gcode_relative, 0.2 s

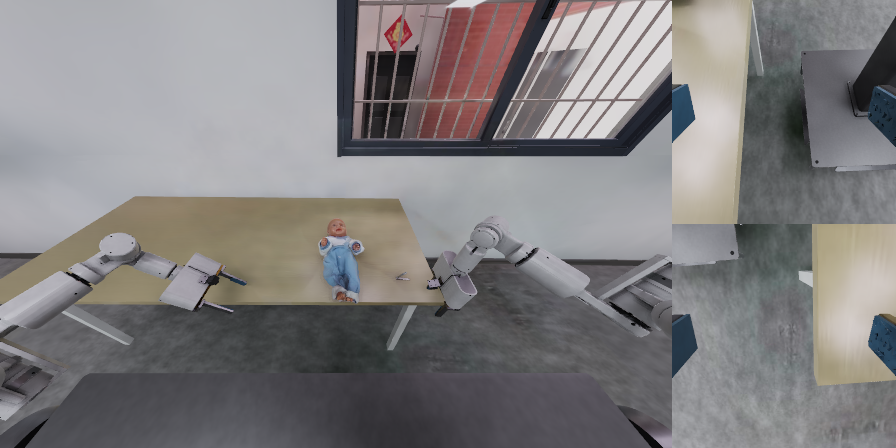R 413 -358 82, 1 8 -100, 100 -7 0, 94. L 397 346 142, -3 -76 -65, -100 4 0, 94. Base. Camera 56 -1 739, 77 1 -64, 0 -100 -1

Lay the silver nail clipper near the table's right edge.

M100 (base) 9.1 3.3 0.0
